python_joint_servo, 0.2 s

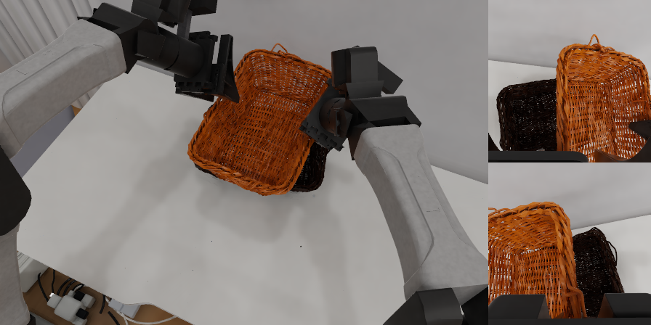R joints 28 136 129 -42 0 39, 515 2 238, 58 31 -75, -5 -91 -42, 13. L joints -7 119 110 -41 19 -17, 503 170 275, 56 -40 -72, -9 -90 43, 59. Camera 91 -44 802, 48 20 -85, 38 -93 0
right.servo_j([0.485, 2.380, 2.260, -0.726, -0.002, 0.677])
right.gripper.move(0.013)
left.servo_j([-0.123, 2.081, 1.927, -0.719, 0.333, -0.299])
left.gripper.move(0.059)

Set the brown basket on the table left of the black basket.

right.servo_j([0.485, 2.384, 2.257, -0.724, -0.002, 0.676])
right.gripper.move(0.000)
left.servo_j([-0.133, 2.140, 1.941, -0.696, 0.317, -0.312])
left.gripper.move(0.060)
